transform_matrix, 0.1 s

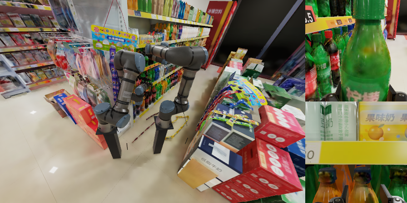R 623 -72 1064, 69 72 7, 72 -69 -1, 50. L 455 -148 773, 89 -40 -21, -41 -91 0, 62. Camera -576 3 1346, 75 -17 -63, -14 -99 9
right matrix: -0.048 0.719 0.693 0.623 -0.057 -0.694 0.717 -0.072 0.997 -0.005 0.074 1.064; gripper: 0.050
left matrix: 0.193 -0.413 0.890 0.455 -0.089 -0.911 -0.403 -0.148 0.977 -0.001 -0.213 0.773; gripper: 0.062

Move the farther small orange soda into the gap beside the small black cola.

right matrix: -0.049 0.719 0.693 0.626 -0.057 -0.695 0.717 -0.070 0.997 -0.005 0.075 1.067
left matrix: 0.193 -0.412 0.891 0.455 -0.089 -0.911 -0.402 -0.148 0.977 -0.002 -0.213 0.773; gripper: 0.022
